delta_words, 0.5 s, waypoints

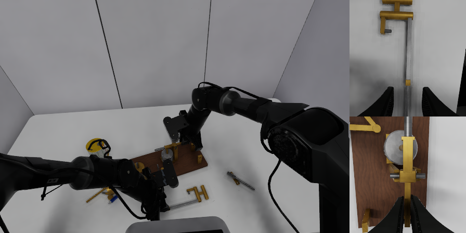R 23 535 444, -25 96 14, -33 -22 92, 6. L -40 578 253, 41 91 10, 26 -1 -97, 29. Camera 635, -1 69 73, 100 1 0

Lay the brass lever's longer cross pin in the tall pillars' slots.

R down 3 away 1 tipnear 6 cw 1 tipright 2 close 6 L right 0 close 1
